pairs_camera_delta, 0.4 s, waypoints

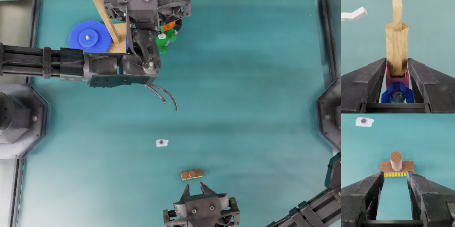R 56 170 671, -10 -53 84, 98 -18 0, 25. L -41 -276 545, 1 -98 21, 100 -1 -8, 21. Camera 792, -5 -22 -97

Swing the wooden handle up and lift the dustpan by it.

R: position x=+0 y=+0 z=+0 rotation rx=-0.1 ry=+0.6 rz=+0.4 grip=+1 | L: position x=-8 y=+2 z=+2 rotation rx=+1.5 ry=-1.4 rz=+1.5 grip=-21
